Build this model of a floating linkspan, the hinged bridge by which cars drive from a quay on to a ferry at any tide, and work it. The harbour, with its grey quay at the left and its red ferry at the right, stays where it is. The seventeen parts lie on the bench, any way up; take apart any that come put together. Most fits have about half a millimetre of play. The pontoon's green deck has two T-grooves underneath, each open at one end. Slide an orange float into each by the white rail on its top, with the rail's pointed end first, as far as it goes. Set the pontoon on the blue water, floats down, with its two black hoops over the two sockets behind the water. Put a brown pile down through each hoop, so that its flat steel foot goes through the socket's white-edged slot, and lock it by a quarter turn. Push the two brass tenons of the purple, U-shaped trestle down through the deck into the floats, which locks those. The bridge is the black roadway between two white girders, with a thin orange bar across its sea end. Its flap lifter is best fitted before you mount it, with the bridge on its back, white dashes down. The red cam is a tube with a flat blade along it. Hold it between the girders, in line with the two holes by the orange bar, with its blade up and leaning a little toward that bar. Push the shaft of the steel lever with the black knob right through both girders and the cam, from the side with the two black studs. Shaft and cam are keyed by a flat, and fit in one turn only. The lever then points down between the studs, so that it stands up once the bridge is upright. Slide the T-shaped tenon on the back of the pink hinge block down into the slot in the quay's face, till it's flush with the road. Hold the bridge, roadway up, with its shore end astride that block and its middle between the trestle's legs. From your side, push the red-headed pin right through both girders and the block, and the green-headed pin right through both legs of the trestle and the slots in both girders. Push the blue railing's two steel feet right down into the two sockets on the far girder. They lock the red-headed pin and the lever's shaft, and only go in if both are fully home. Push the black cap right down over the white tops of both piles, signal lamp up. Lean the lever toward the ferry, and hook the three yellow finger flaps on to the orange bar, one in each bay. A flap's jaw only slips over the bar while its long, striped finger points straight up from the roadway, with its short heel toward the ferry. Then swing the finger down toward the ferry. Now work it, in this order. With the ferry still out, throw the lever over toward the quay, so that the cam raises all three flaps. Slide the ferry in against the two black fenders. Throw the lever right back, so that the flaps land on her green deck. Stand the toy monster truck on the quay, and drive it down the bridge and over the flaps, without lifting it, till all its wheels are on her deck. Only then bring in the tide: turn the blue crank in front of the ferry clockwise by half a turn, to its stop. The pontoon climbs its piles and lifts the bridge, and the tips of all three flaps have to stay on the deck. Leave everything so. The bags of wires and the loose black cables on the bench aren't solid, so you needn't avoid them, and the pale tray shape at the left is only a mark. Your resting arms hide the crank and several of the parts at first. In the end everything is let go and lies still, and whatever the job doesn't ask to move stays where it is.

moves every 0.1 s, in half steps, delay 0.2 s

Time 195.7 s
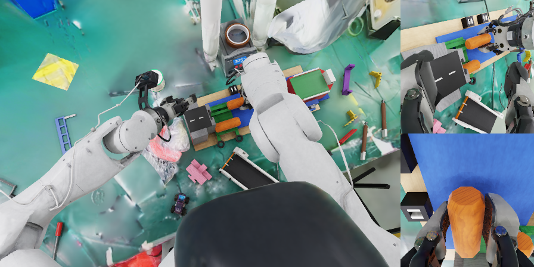C577 R546753337498600502529502404035e543633282 L492703323553562559576435499070e403649231

R492500498
R495500496
R495500496
R494498498
